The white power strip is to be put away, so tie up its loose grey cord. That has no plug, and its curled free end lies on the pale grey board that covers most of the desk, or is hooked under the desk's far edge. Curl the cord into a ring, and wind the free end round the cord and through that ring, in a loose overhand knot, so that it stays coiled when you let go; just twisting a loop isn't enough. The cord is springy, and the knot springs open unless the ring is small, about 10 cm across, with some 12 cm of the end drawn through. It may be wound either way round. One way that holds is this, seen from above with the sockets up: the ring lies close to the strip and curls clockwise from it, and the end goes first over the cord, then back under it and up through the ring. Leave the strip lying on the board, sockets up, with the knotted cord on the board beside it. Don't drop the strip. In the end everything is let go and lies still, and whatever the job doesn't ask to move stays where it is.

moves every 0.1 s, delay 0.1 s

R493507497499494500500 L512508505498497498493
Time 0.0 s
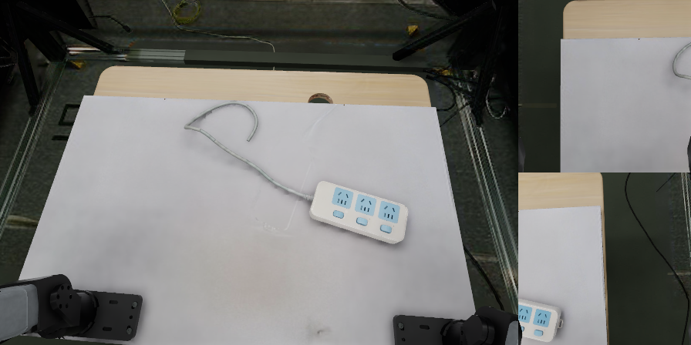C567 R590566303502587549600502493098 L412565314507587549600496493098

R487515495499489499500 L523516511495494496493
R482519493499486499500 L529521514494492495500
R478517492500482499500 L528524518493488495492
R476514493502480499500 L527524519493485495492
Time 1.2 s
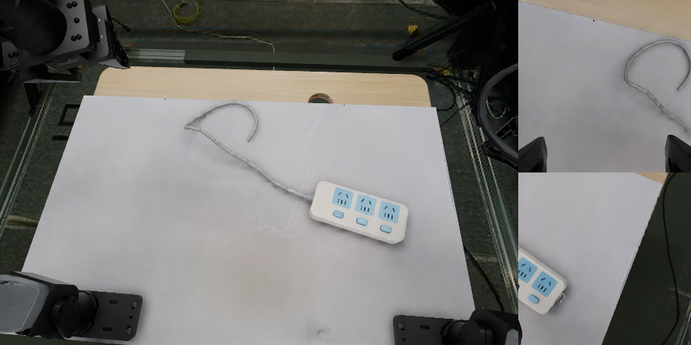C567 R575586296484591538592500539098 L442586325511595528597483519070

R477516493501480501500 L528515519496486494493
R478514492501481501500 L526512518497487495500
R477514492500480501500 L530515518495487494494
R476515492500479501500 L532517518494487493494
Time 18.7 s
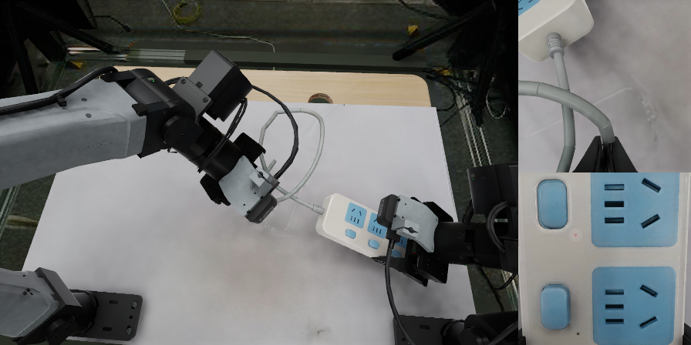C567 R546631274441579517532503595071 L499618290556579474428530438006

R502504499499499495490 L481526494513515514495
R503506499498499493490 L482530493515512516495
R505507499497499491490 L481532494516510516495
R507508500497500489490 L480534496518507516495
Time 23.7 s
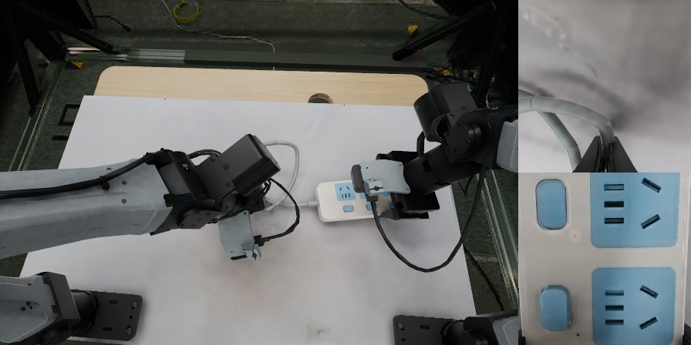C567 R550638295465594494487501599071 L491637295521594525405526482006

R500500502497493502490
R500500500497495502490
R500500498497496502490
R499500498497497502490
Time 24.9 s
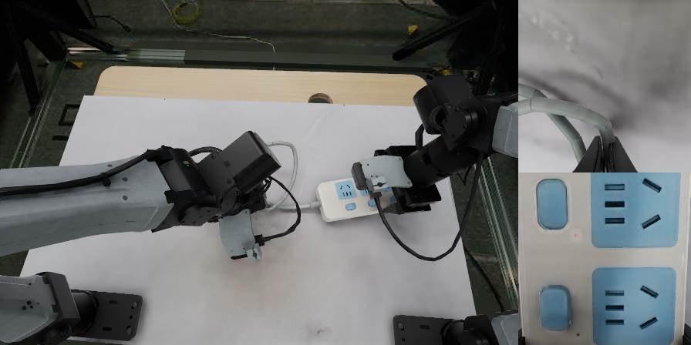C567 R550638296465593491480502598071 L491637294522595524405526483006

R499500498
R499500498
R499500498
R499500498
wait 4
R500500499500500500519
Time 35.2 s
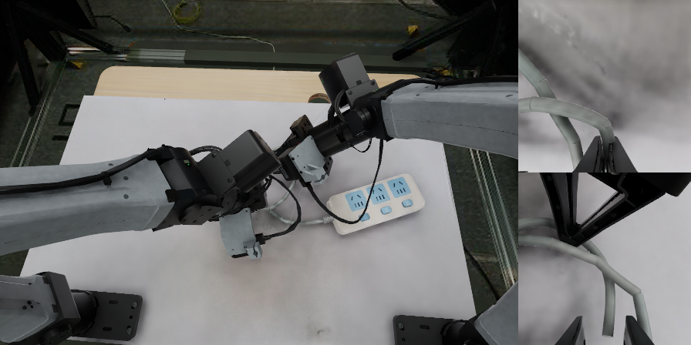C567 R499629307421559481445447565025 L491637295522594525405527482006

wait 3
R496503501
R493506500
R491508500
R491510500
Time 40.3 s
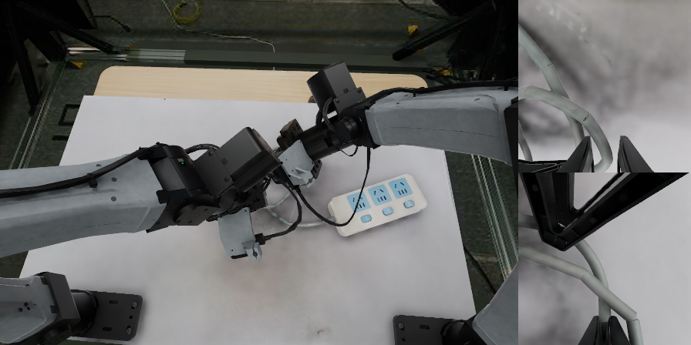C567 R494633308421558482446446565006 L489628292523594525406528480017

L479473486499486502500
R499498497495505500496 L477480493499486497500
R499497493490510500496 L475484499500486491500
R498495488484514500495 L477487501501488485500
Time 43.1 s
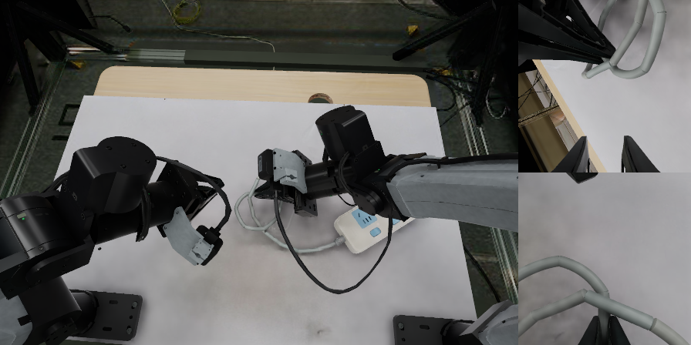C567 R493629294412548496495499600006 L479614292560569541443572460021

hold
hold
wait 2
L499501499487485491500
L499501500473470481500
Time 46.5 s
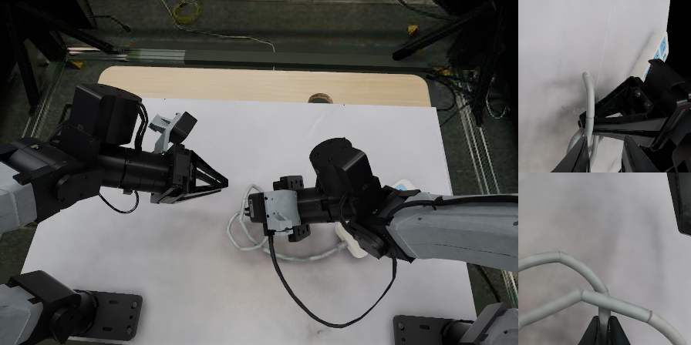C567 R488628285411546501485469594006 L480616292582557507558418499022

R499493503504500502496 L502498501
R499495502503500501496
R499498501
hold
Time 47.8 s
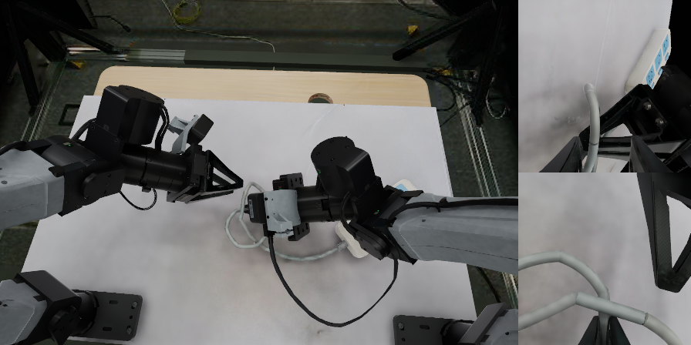C567 R488626286410544503485465592006 L486621293582557503557418501030

L507512504500496501500
L506510504501496501500
L505510503500496501500
L506510503500497501500
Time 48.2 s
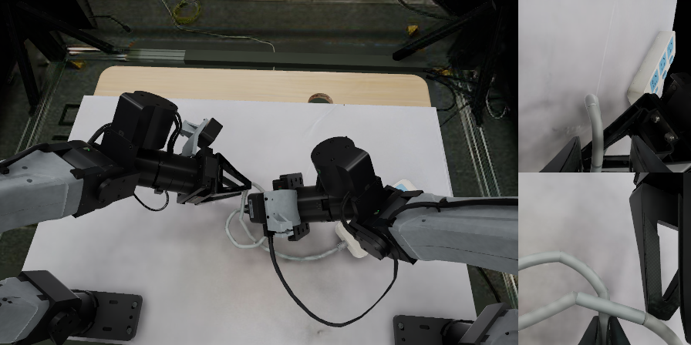C567 R488626286410544503485465592006 L489623293582557504557418500030

L505511502500497501500
L504510502500497501500
L502507502501497500500
L500506502501496501500
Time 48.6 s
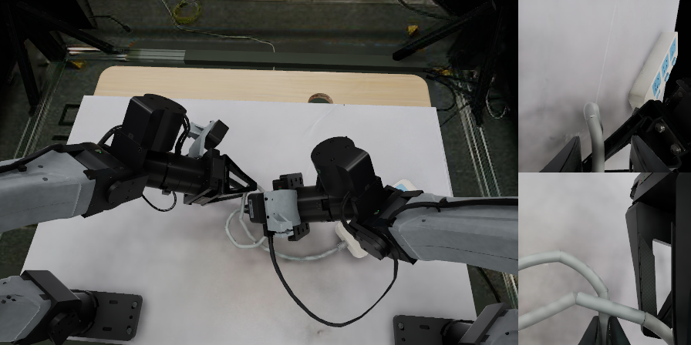C567 R488626286410544503485465592006 L491624294582557504557418501030

L499506501500497501500
L498507499499497501500
L497507499499497501500
L497507499499497501500
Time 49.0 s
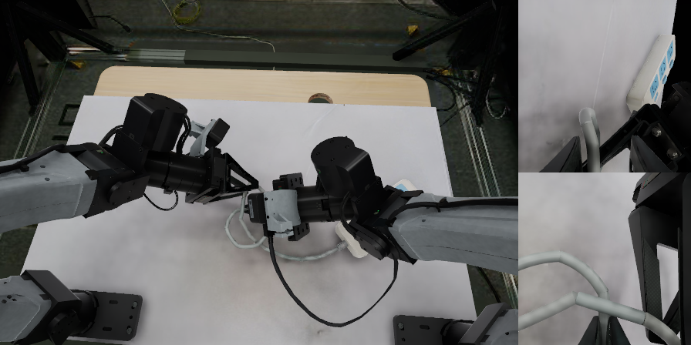C567 R488626286410544503485465592006 L491625294582557505557418501030

L497506499
L499503500
hold
hold
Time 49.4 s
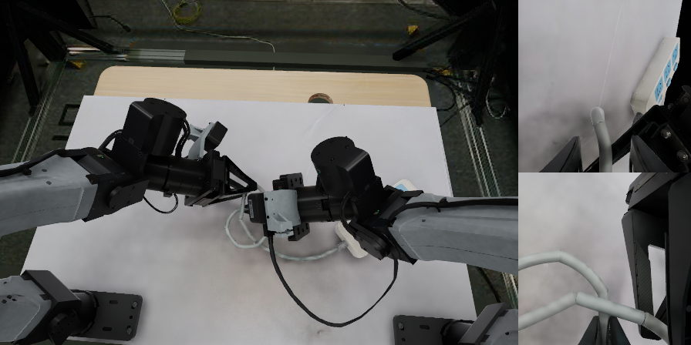C567 R488626286410545503485465592006 L490625294582557507557418502030

hold
hold
hold
L500500500500500501469
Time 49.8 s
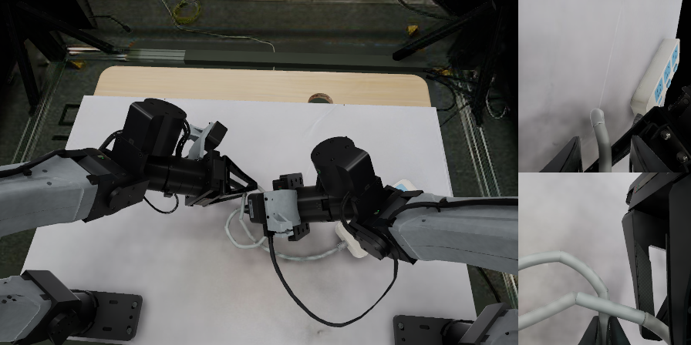C567 R488626286411545503485465592006 L490626294582557507557418502030

L500500499500500501469
L500500499500500500489
L500500500500501500495
L499500500500501500495
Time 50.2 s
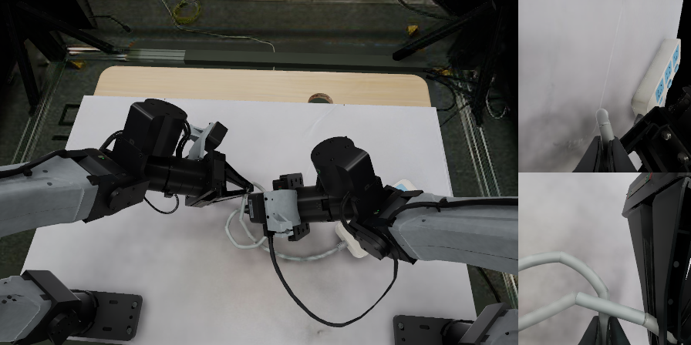C567 R488626286411545503485465593006 L490626294581558507558418502006

L499500500500501500495
R506498503506502501496 L493499501505504504495
R512497506512504501496 L488498502511508507495
R517495508517507501496 L482497503515512510495
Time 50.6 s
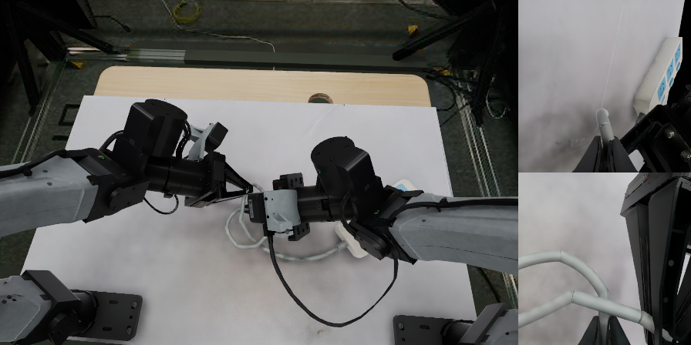C567 R489626286411545505486463592006 L490626293581559506559419498006

R520493510520508501496 L478496504517515511495
R519492512519508500496 L477498504517517511495
R517493514518508499496 L477502501515519512495
R513493515511510497496 L480504496510522510495
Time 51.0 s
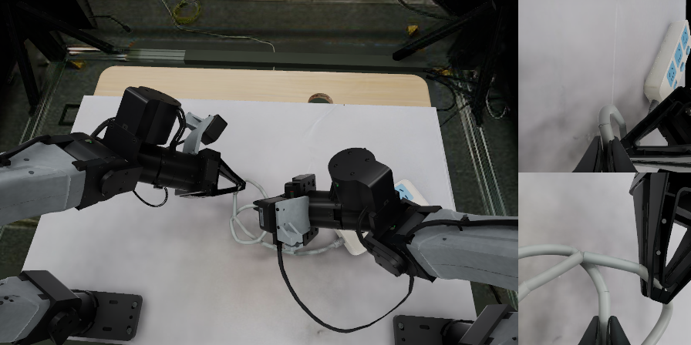C567 R493624288411543518492448585006 L486623295578563503562425477006

R511494515506512496496 L483506492505524508495
R510498512502511496496 L485511490500518508495
R509501511497514496496 L484515483495517508495
R508501512493517496496 L484515479491517509495
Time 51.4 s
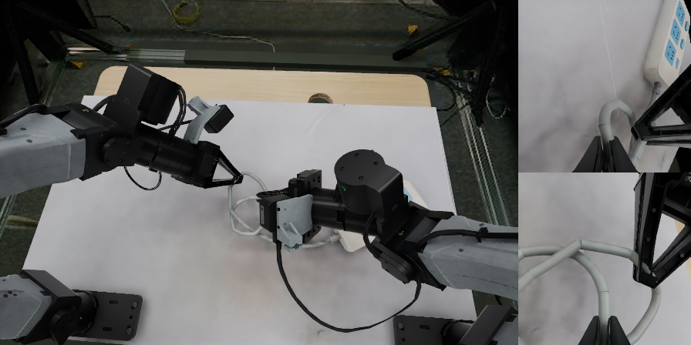C567 R495622290415545526498446584006 L485622296576564491556428459006

R507497513494517497496 L485513482490515508495
R506494515494518498496 L486511481489515507495
R506494516493519499496 L485510478488515507495
R507494517493519499496 L485509477487515507495
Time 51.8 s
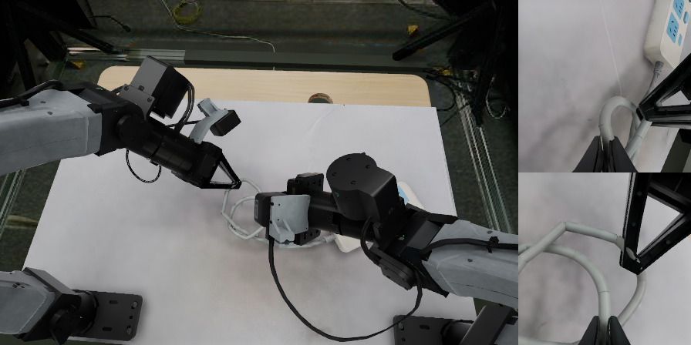C567 R495622290419550531504453588006 L485623295573565479552427455006

R507493517496516500496 L485508479489511507495
R507493517499512501496 L484508480491507507495
R506493517502510501496 L484507481492504507495
R505491517504509501496 L485508483492502507495
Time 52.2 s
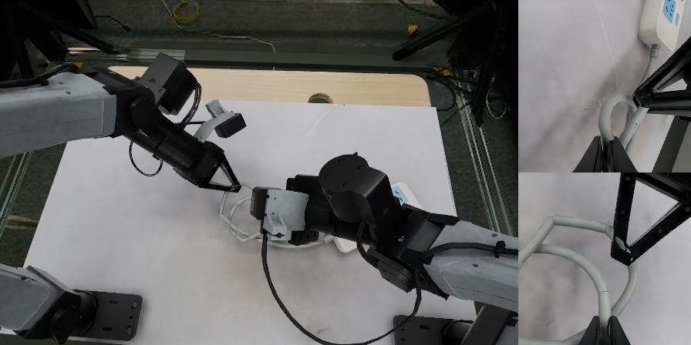C567 R495623290422554532509459591006 L485623293571564471548426453006

R505490518505508502496 L486507485492501507495
R504490518505508502495 L487507486492501507495
R504490517505507502496 L488507487493501507495
R503490516505506502495 L490507487493501506495
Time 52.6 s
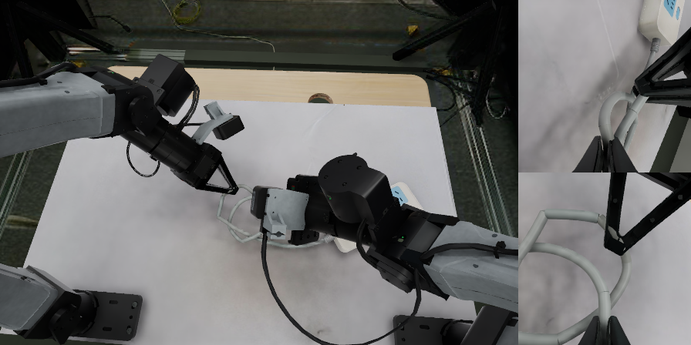C567 R496623290423554534511459591006 L483623292570565469549426454006

R503490515505506502496 L492505488494500505495
R502490513505505502495 L493505490495500505495
R500491509504503502496 L494504492496500504495
R498493505502501502496 L495504493497500503495
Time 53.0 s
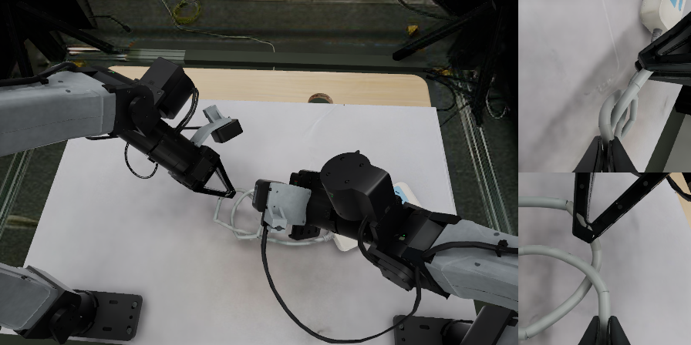C567 R497622293425554539515457589006 L482624291568565467550425456006

R497495502 L497504495497499502495
R498497501 L498503497
R499499499 L499502498
R499499499 L499501499
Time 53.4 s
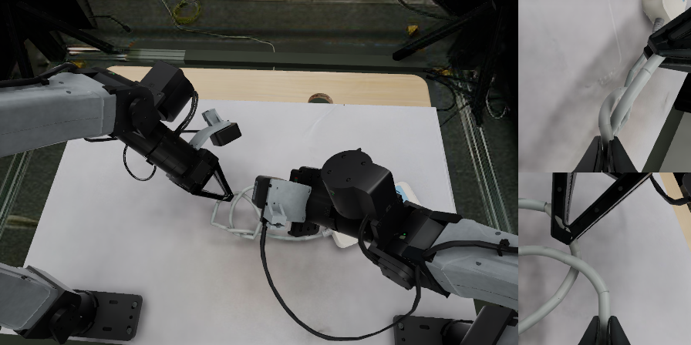C567 R497621294425552540516456588006 L481624290568566466551426457006

R499499499
R499498503497505501495 L498502494495506501495
R500496507493511501496 L498502489491512501495
R502498516491512504496 L497502485490517498495
R504501524491512507496 L495500479490520493495
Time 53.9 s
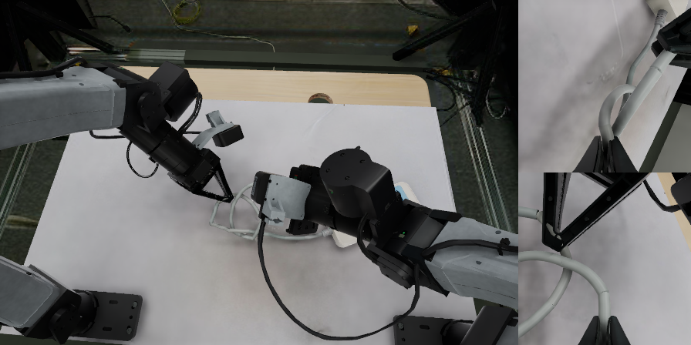C567 R496620295425552541522461589006 L481626290564564458548424457006

R507507529490508510496 L494499477491517490495
R507510531490504512495 L494499477491514490495
R504505530493501514495 L495497479492511491495
R501498523497501512495 L497494481493508493495
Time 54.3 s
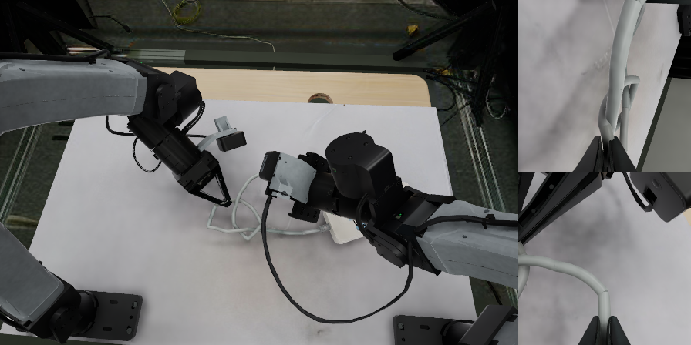C567 R499624301423552538528475593006 L480628288564556447535418455006

R499496521499500511496 L498493482493507494495
R501496523500502509495 L497494482492506496495
R503499525500503508496 L497495483492505496495
R505499527500504507495 L497496482491505497495
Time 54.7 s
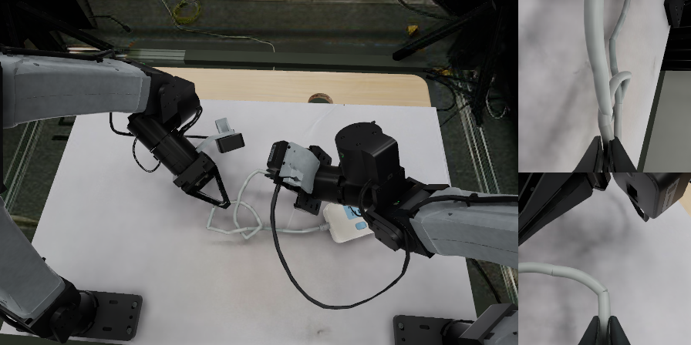C567 R498625303416545530526484595006 L480628288566551445526415453006

R506498528501505506495 L498495481491505498495
R507499529501505506495 L498495480491505499495
R507500528501506506496 L497495480491505499495
R507500526502506504496 L497495481492504500495
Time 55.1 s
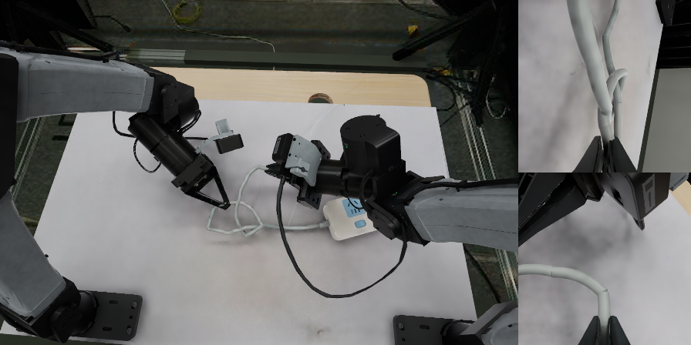C567 R498625305413541527524488596006 L480628287567548443522414454006

R507499524503507502496 L497495482492503501495
R507499522503508501496 L497494482492503502495
R507501521502508500496 L497495483492503502495
R507503519502508499495 L497495483492503502495
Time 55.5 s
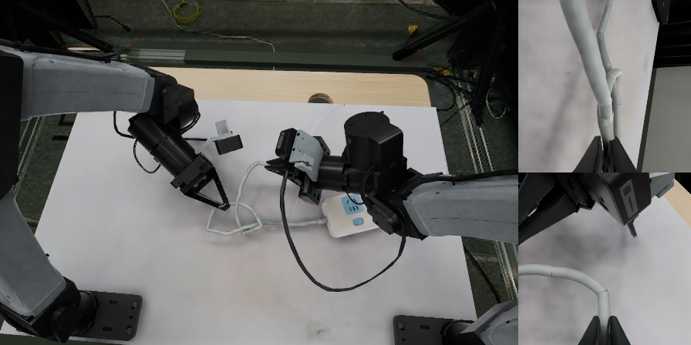C567 R498624306412538527525488596006 L480628286567546442520413454006

R507504519502507499496 L498496484493503502495
R507504519502507499496 L498496484493503503495
R507504519501507499496 L498496485493503503495
R507504518501507498496 L498496485493503503495
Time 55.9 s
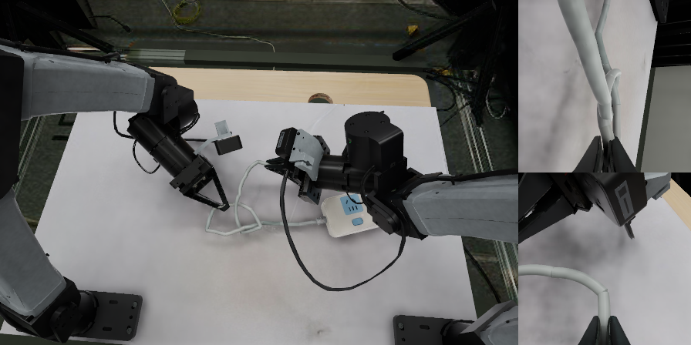C567 R498624306412538527525488596006 L480628286567546442520413455006

R507504518501508498496 L498496485493503503495
R508505518501508498496 L498496485493503503495
R508505518501508498496 L498497485493503503495
R508505518501508498496 L498497485494503502495
R508507508500510499496 L499500486499501501495
R509510499498512500496 L500503486504500500495
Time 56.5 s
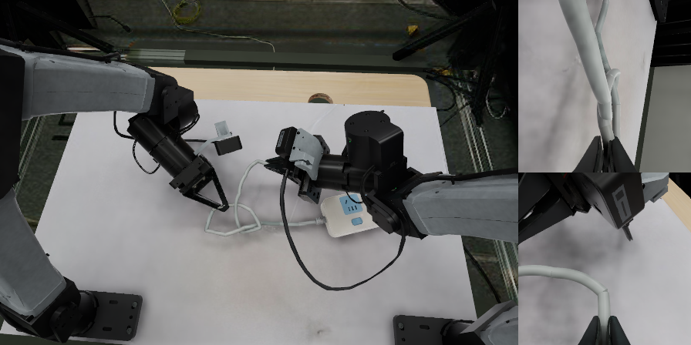C567 R497624306411537527525489596006 L480628285568546442520413455006

R510512491497513500496 L501504488509498499495
R511512490497514500496 L503502493512498498495
R510507494499514500496 L505501499513499498495
R510506500499512499496 L507500502511500498495
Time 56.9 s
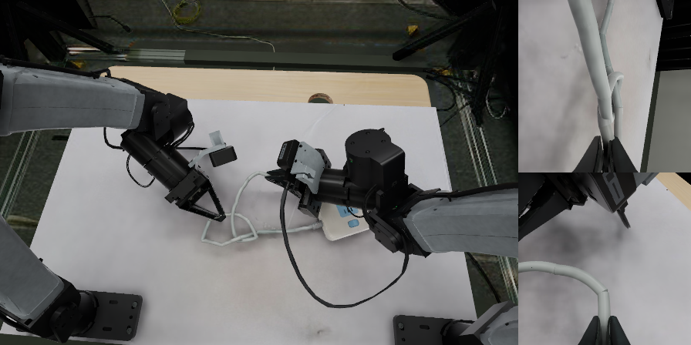C567 R498626301412536532531493595006 L479630282569549448521416449006

R509508498498510498496 L507501502509500498495
R508509496498509498496 L507500502509499497495
R508510493498508498496 L507499501509499497495
R508510492498507498496 L507498501509500497495
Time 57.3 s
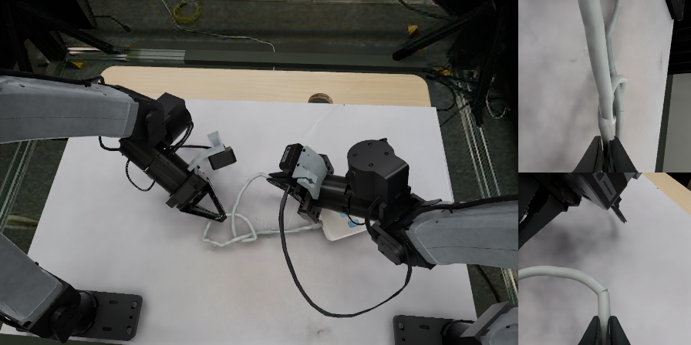C567 R499626300414536536536494593006 L479632282570552452521419445006

R508510492498507498496 L507498503509500497495
R507511490497506498496 L507498503509499497495
R506511491497505498496 L507497503508499496495
R506510493497504498496 L508495504506500497495
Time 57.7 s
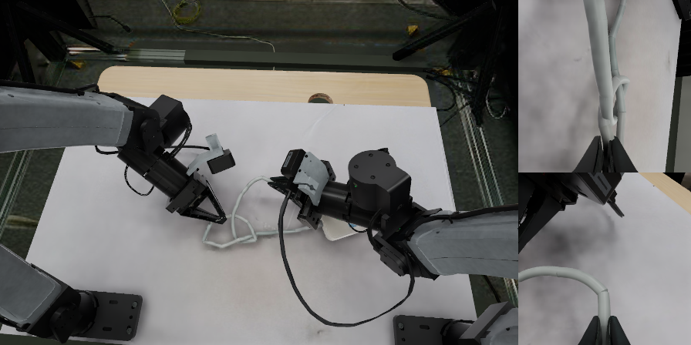C567 R499626298415536538539495592006 L479633282571554455522422441006

R506510494498503498496 L508494505505500497495
R506510494498503497496 L508494504504501497495
R506510494498502497496 L508494503504501497495
R506511494498502497496 L508494503504501497495
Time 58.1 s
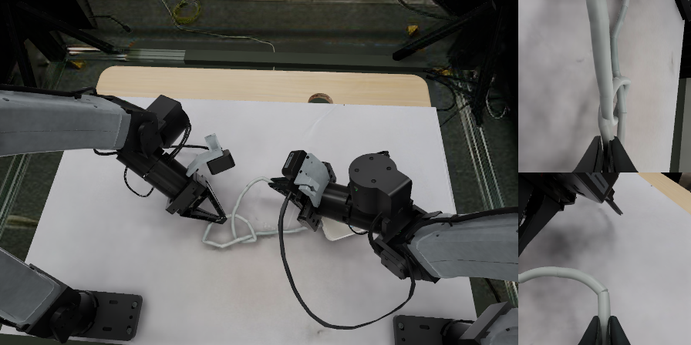C567 R500626298416536540541495591006 L479633282571555455522423440006

R505509495498502497496 L506494504504500497495
R503507496 L505494504503500497495
R501506496 L504495504502500497495
R500506496 L504496502501500497495
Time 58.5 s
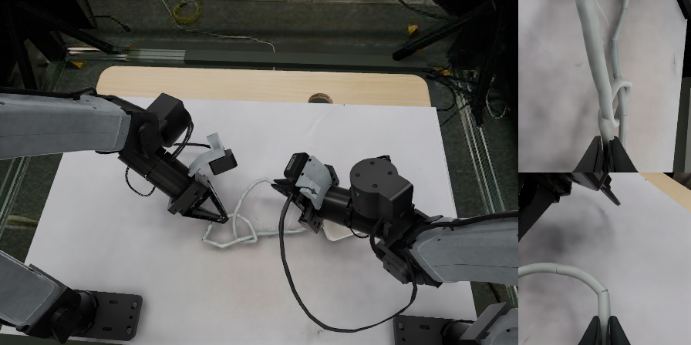C567 R501627298417537542543494590006 L479632283571556456521424438006

R500506496 L503496502501500497495
R500505496 L503497502
R500505496 L503497502
R500505496 L503497502
R500505496 L503497502
R500505496 L502497502
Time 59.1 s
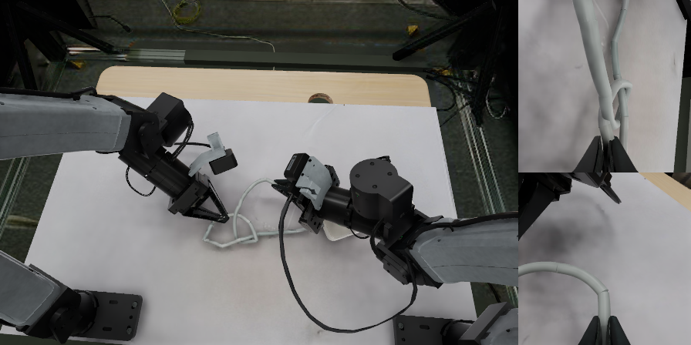C567 R501627298417537542543494590006 L480632283571555456521424438006

R499504496 L502497502
R499503497 L502498502
R499503497 L501498502
R499502498 L501499502
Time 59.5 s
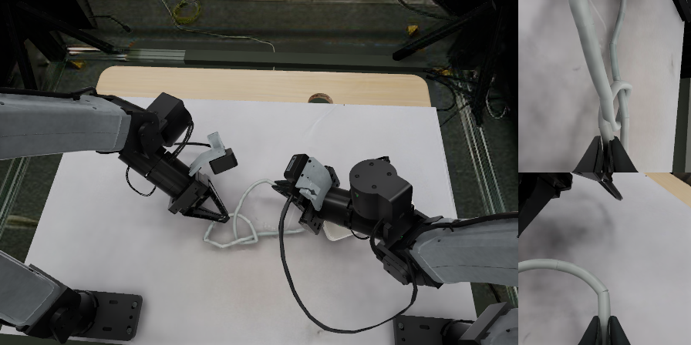C567 R501628298417538542543495590006 L480632283571555456520424438006

R499502498
R499502498
R499501498
R499501498
R499501498
hold
R500500499500505500496 L501500510
R500499500500511500496 L501500520
R501499501500511500496 L500501518499500500515
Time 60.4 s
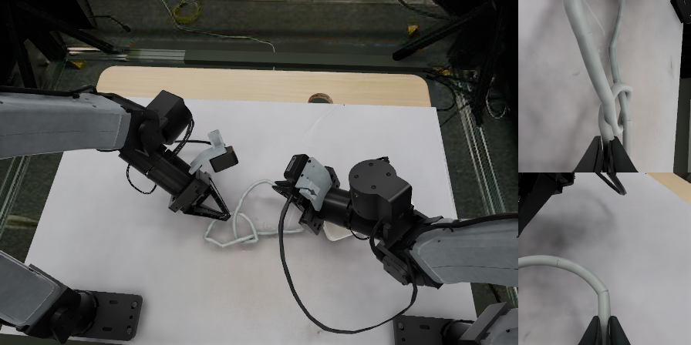C567 R502629297419539544546495588006 L481630285572554457519425437006

R501496502501507501496 L499504510499499501515
R502495503501504502496 L497504501498499501511
R501495501 L497504501
R500495499 L497504501
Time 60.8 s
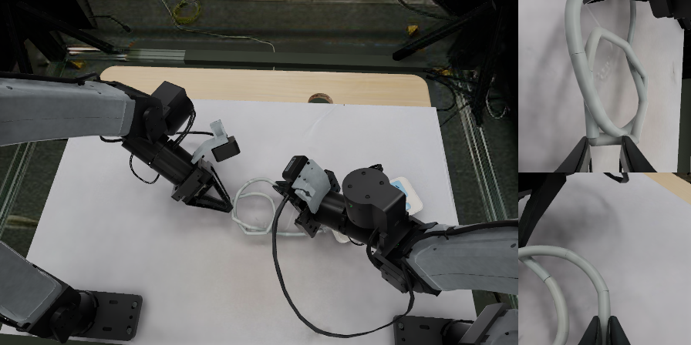C567 R502629298423540549552495585006 L481630288572554457518425436019

R500495498 L498504500
R499496498 L493501503
R499496498 L488497507
R498497498 L480491513
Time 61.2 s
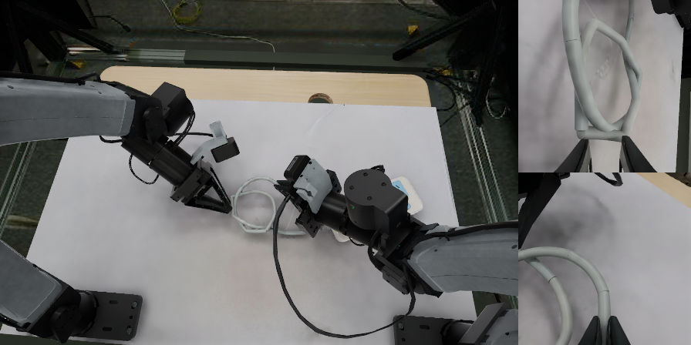C567 R502628298423539551553495585006 L480631288572554456519424438019

R498498498 L478487516
R498499498 L482490511
L483492505500502502500
L484493502499503503500
